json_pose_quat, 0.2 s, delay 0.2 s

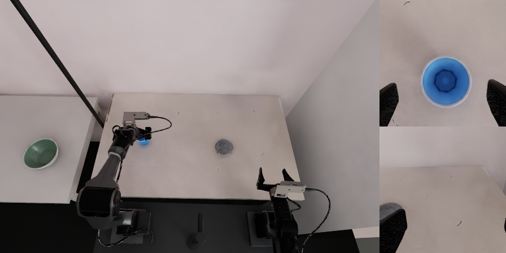R 181 -303 149, 98 -5 -19, -4 -100 2, 94. L 362 285 130, 50 2 -86, 3 -100 0, 94. Camera -92 43 1000, 49 0 -87, 1 -100 1
{"right": {"position": [0.181, -0.303, 0.149], "rotation": [0.021, 0.773, -0.012, 0.634], "gripper": 0.094}, "left": {"position": [0.362, 0.285, 0.130], "rotation": [0.005, -0.965, -0.012, -0.261], "gripper": 0.094}}

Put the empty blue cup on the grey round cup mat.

{"left": {"position": [0.374, 0.280, 0.091], "rotation": [0.002, -0.966, -0.012, -0.257]}}
